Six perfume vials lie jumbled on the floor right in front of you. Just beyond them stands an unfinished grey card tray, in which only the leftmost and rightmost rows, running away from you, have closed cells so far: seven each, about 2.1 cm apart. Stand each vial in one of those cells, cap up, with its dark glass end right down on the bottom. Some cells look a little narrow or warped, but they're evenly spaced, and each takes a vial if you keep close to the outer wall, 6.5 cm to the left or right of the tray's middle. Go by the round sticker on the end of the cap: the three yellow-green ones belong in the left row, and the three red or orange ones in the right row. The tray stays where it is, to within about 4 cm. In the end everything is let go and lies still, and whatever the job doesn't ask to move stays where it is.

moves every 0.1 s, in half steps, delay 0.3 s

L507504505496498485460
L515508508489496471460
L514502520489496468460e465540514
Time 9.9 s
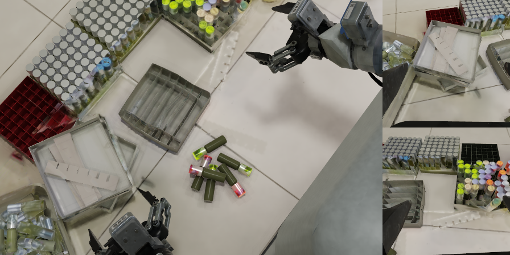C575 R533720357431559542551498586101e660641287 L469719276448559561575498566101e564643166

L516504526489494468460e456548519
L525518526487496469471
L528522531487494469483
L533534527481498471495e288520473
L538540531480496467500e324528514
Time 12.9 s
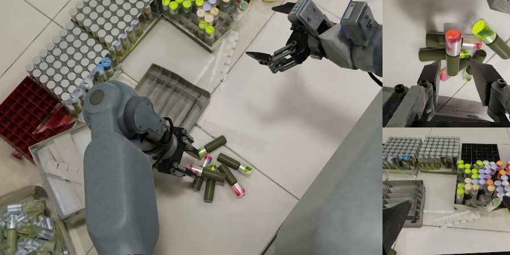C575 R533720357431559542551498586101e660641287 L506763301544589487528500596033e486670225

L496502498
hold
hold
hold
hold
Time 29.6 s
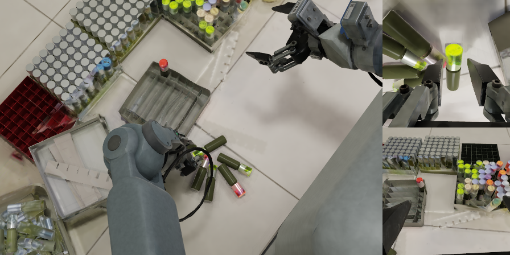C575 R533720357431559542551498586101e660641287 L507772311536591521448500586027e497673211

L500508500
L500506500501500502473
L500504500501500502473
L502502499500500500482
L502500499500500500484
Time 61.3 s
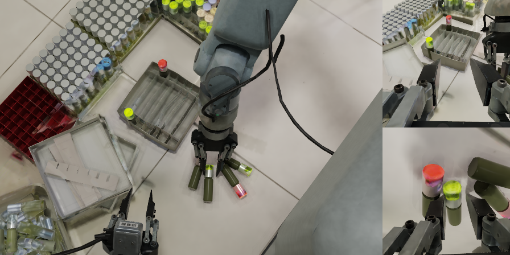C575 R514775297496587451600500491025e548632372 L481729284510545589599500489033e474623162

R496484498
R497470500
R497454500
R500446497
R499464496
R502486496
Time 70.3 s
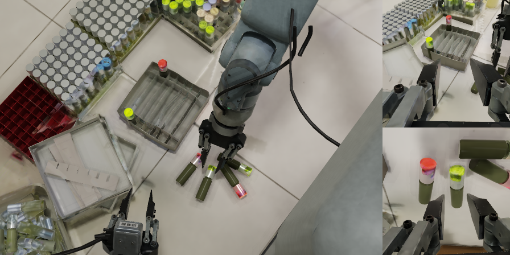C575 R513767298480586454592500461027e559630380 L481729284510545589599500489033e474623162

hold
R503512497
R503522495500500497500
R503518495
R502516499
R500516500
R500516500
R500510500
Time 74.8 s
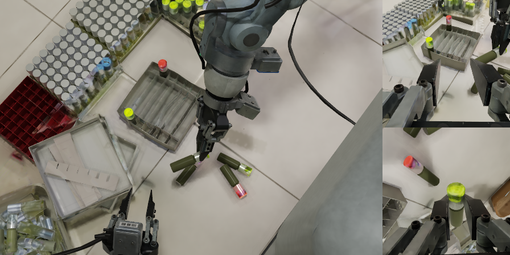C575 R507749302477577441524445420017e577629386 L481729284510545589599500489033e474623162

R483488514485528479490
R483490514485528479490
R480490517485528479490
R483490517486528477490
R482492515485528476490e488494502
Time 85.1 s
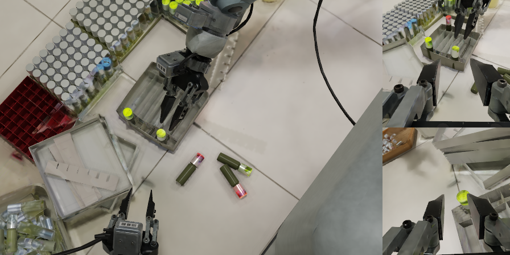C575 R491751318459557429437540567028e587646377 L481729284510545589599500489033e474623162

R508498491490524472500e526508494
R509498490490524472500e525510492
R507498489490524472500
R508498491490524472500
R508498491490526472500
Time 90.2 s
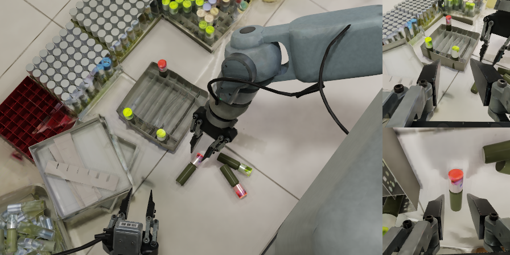C575 R506767306470588462578500438028e615672335 L481729284510545589599500489033e474623162

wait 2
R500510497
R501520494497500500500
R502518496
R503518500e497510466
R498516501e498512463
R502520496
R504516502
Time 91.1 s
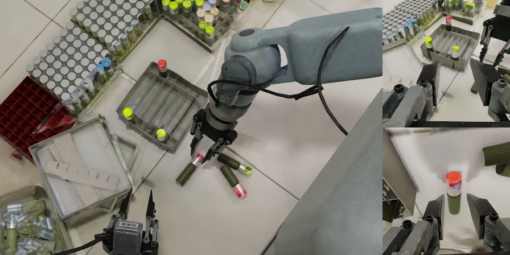C575 R506770305470587461579500438028e614672334 L481729284510545589599500489033e474623162

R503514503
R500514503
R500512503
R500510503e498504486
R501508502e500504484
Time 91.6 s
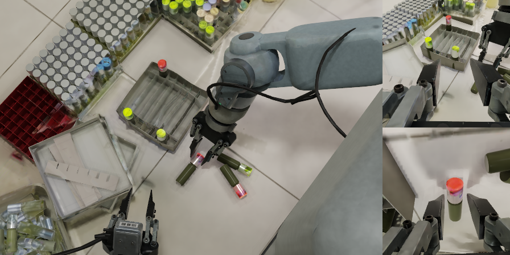C575 R506773305470587461578499438028e613674330 L481729284510545589599500489033e474623162

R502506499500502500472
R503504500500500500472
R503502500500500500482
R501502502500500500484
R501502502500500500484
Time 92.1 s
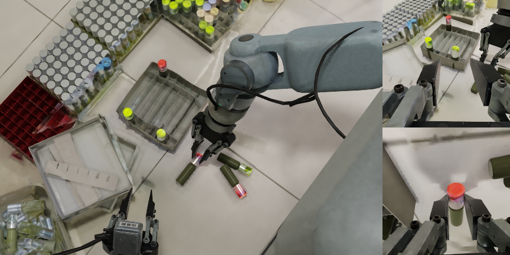C575 R506775305469587461578500438017e613674328 L481729284510545589599500489033e474623162

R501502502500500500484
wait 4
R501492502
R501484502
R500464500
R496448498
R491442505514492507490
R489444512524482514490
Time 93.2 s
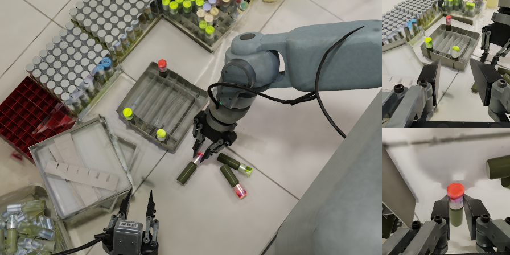C575 R507773305470587461578499438017e614674328 L481729284510545589599500489033e474623162

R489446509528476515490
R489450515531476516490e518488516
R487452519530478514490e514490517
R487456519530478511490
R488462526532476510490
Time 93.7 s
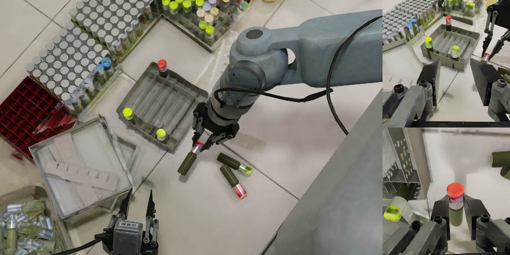C575 R506762310467591474584515449017e618671333 L481729284510545589599500489033e474623162

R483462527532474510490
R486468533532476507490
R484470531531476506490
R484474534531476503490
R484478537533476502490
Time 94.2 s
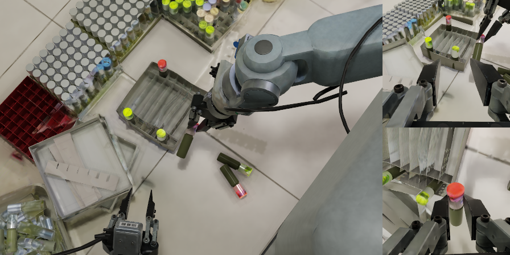C575 R503754318463593494590534474017e619669339 L481729284510545589599500489033e474623162

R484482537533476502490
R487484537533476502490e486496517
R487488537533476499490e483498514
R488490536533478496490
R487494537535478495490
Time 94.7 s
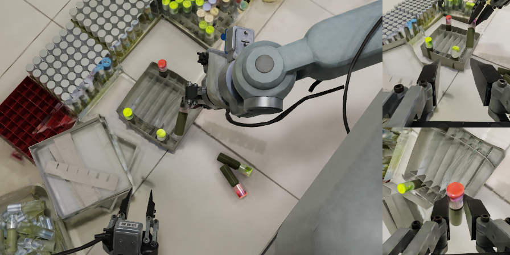C575 R500749330460591514592540504017e615667347 L481729284510545589599500489033e474623162

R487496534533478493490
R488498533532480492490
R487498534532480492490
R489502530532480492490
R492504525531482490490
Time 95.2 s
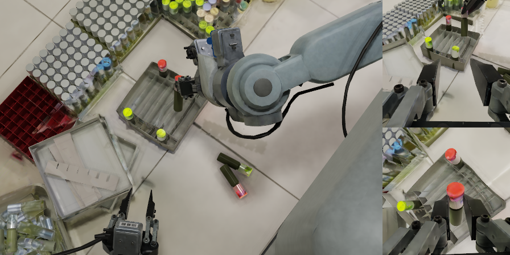C575 R497747341460585533590530532017e609666350 L481729284510545589599500489033e474623162

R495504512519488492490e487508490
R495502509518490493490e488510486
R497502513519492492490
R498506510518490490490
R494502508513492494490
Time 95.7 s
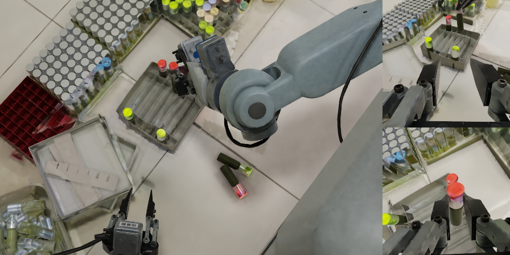C575 R495747348460578548585513550017e604667352 L481729284510545589599500489033e474623162

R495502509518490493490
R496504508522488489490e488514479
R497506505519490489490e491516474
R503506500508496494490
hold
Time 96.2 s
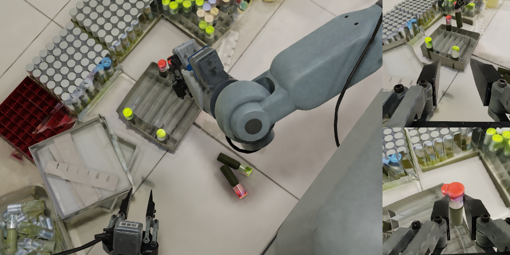C575 R494748352461572557581498558017e600668350 L481729284510545589599500489033e474623162

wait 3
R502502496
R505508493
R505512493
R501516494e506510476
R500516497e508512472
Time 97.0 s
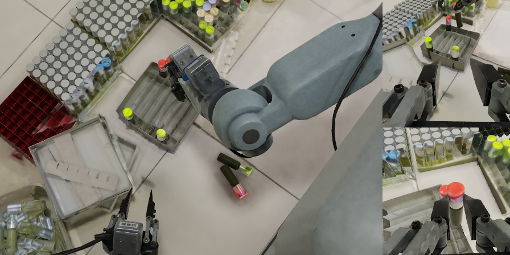C575 R494749352462570560579491560017e600670347 L481729284510545589599500489033e474623162

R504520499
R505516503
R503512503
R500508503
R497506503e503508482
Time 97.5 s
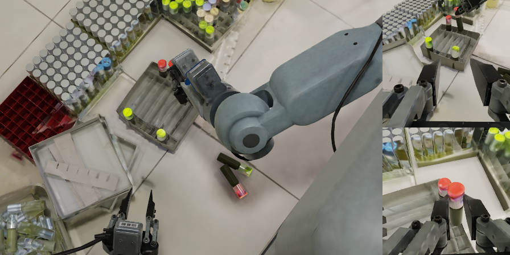C575 R495753351462570560579491560017e601671344 L481729284510545589599500489033e474623162

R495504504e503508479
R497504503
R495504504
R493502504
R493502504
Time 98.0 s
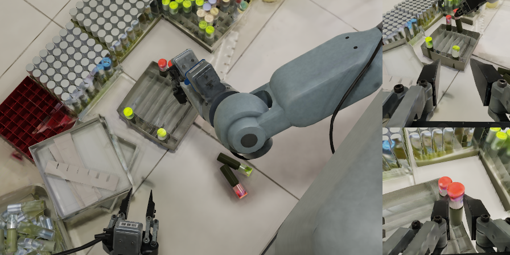C575 R494754352462570560579491560017e602672341 L481729284510545589599500489033e474623162

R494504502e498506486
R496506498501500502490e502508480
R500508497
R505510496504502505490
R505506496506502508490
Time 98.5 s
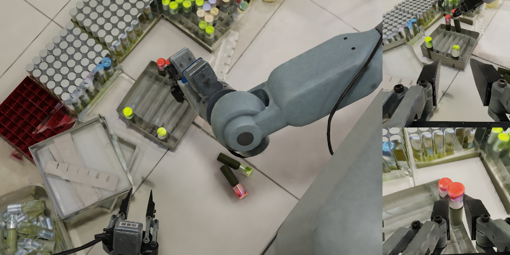C575 R493755353461570561579491560017e602673340 L481729284510545589599500489033e474623162

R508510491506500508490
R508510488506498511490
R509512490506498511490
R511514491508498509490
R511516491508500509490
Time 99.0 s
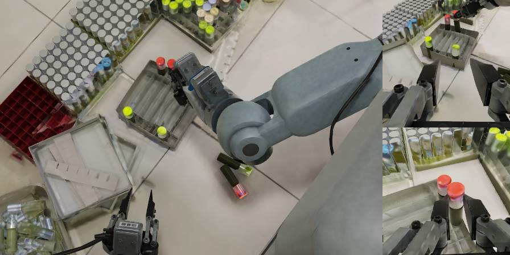C575 R494756353458564564580494559017e603673337 L481729284510545589599500489033e474623162

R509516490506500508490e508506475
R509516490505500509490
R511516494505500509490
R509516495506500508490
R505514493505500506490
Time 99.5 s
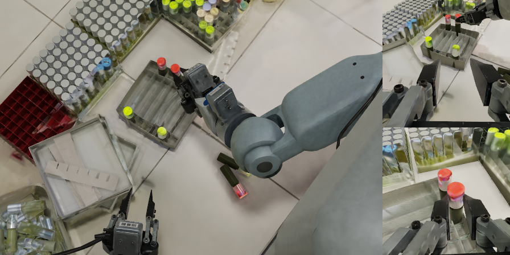C575 R495758351452555568580497559017e605674334 L481729284510545589599500489033e474623162

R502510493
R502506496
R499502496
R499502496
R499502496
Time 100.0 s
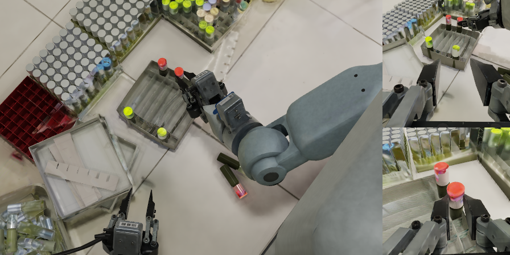C575 R497761351449550570581499559017e605675331 L481729284510545589599500489033e474623162

R499500496
R499500496
hold
R500502497500498500514 L504502499495508512500
R500500497500498500512 L508504501489516527500
R505486496500500500510 L511500504487518531500
R507472496 L517500504487518529500
R508452488 L519502505487520529500
R510442484 L521502506487522529500
R514442488496484498507 L522504508488524526500
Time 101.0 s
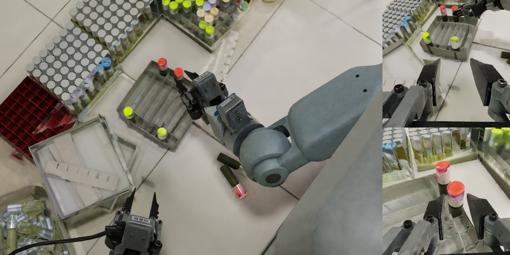C575 R497759350449550570581499559027e607675332 L483731284511554583596516477033e473621162

R516446497492468494507 L524506506488524526500
R529452513494462492505e583438582 L526510507488524526500
R529452507495460497500e578430578 L533510509486524524500
R539460509496462495500 L533512509488526523500
R544464513496462495500 L533512509489528522500
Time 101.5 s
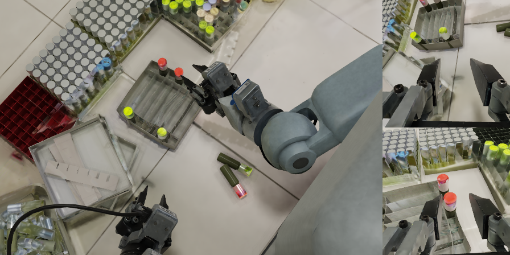C575 R502748348442554560571498570033e617668342 L487734284511567573582535455033e472621163

R546468511496462498500 L534516506488528523500
R550472516499462498500 L533516509487528521500
R552478516499460498500 L537516511487528519500
R554480518500460500500 L533516509488528520500
R553484521501462502500 L536518506488530520500e500538526
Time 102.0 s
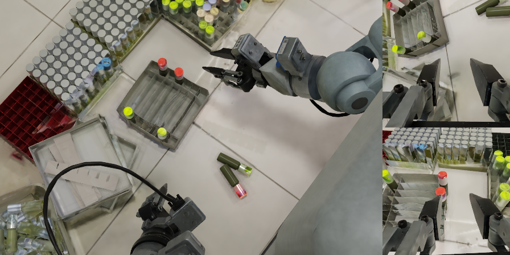C575 R513740350427559535542499591034e634646361 L495739285511578561559544433033e471626167

R555490519500462503500 L538520508487532519500e502540530
R555494522500462503500 L536522509487530516500
R552498525503460503500 L535522507487530516500
R545498523502462506500 L534524506486532514500
R542500522502462506500 L534524506486534514500
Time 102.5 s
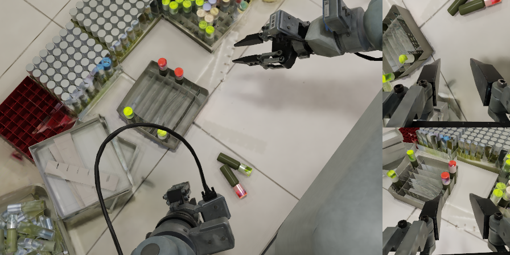C575 R526736352419558505508502600034e641624372 L503744286511587548530543415033e470635174

R535502520502462509500 L531526506487534513500
R529502523503464510500e500508497 L532526504487534513500
R517504520504480505500e503510495 L529528504486534512500
R504504517 L531526506486534512500
L527528504486534512500
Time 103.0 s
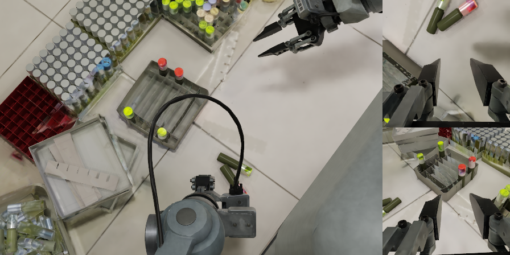C575 R536735354418552475472502596034e642616375 L512750288511593534498534406033e468645186

L528528503486536509500
L525528502486536509500
L521528503485536507500
L521526503485536507500
L515526503485536507500e510524559
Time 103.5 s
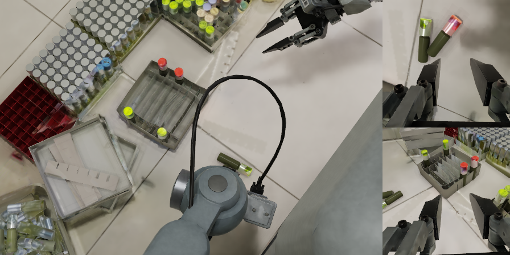C575 R537736356419552472467500594034e642617374 L520757289511598519466521408033e467652202

L517526502485536504500e512520558
L516524500487532503500
L506516501491520502500
L504514499491518502500
L504514499491520502500
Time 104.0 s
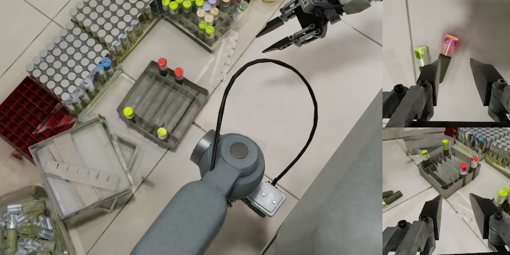C575 R537736356419552472467500594034e642618374 L526763289510599503437509422033e469658218

Re508506491 L508514504492522499500
Re508506491 L502510499493514501500
L497510500493514501500
L503512497492520499500e496494545
L503514500490524501500e498494554
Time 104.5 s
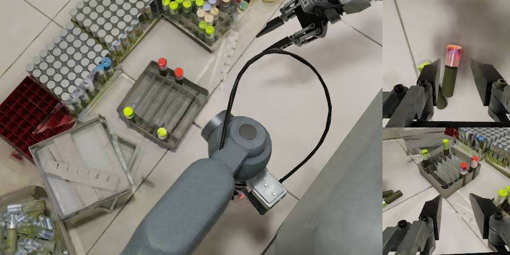C575 R537736356419552472467500594034e643618374 L528766290510599494425503434033e470659227

L498510501496516501500
L496506501
L495502497
L496502498
L496502498
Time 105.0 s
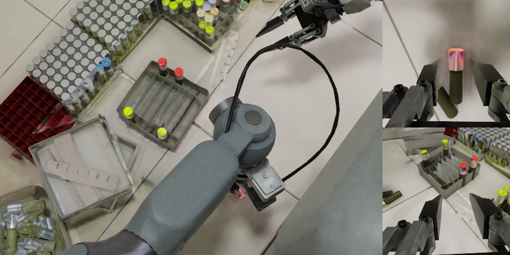C575 R537736356419552472467500594034e643618373 L530768290509599487416500446033e470658236

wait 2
L497512500
L497522503
L498516501
L503514500
L504516502
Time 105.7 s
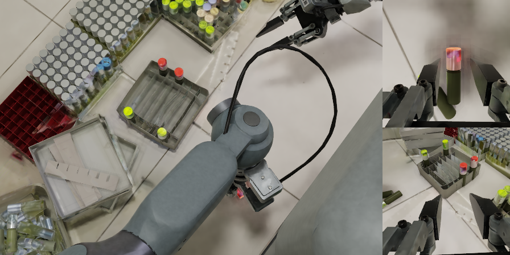C575 R537736356419552472467500594034e643618373 L529769290508599487416500446033e470658235

L506516501
L506510501
L504510499
L504514499
L506512501
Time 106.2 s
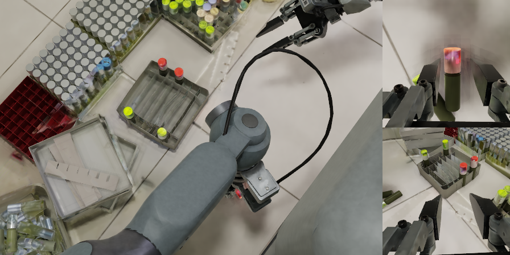C575 R537736356419552472467500594034e643618373 L528773290508599487416500446033e471659236

L506508501
L504506502
L506504501499500498466
L506502501499500498467
L504500502500500500477
